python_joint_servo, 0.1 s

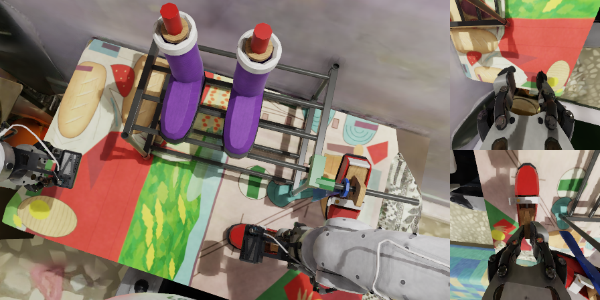R joints -141 69 110 -128 -11 -1 17, 239 -135 138, -3 24 -97, 99 11 -1, 11. L joints 18 13 9 -122 69 -40 -11, 245 372 170, 17 -30 -94, -98 -8 -16, 39. Camera 221 -5 960, 21 7 -98, 30 -95 0
right.servo_j([-2.458, 1.201, 1.915, -2.235, -0.194, -0.011, 0.297])
right.gripper.move(0.011)
left.servo_j([0.307, 0.222, 0.165, -2.130, 1.200, -0.706, -0.188])
left.gripper.move(0.039)

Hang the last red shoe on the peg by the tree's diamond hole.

right.servo_j([-2.355, 1.185, 1.845, -2.260, -0.289, -0.104, 0.282])
right.gripper.move(0.000)
left.gripper.move(0.040)
